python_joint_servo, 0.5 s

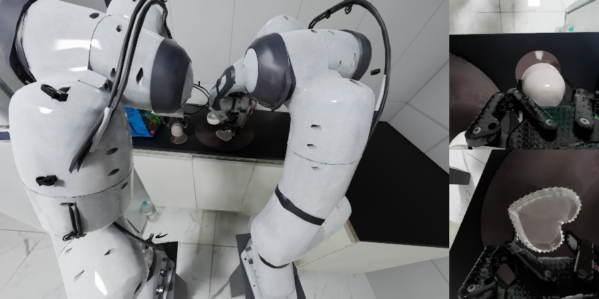R joints 19 18 -13 -120 5 137 69, 578 -151 34, 0 0 -100, 93 38 0, 77. L joints -52 20 46 -118 -19 130 13, 578 137 73, 0 0 -100, 17 98 0, 65. Camera -114 8 611, 69 -14 -71, -13 -99 7
right.servo_j([0.337, 0.308, -0.226, -2.090, 0.081, 2.383, 1.204])
right.gripper.move(0.077)
left.servo_j([-0.900, 0.344, 0.802, -2.057, -0.333, 2.272, 0.229])
left.gripper.move(0.065)

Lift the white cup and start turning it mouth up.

right.servo_j([0.411, 0.373, -0.212, -1.986, 0.102, 2.335, 1.445])
right.gripper.move(0.057)
left.servo_j([-0.901, 0.344, 0.803, -2.057, -0.333, 2.273, 0.228])
left.gripper.move(0.025)
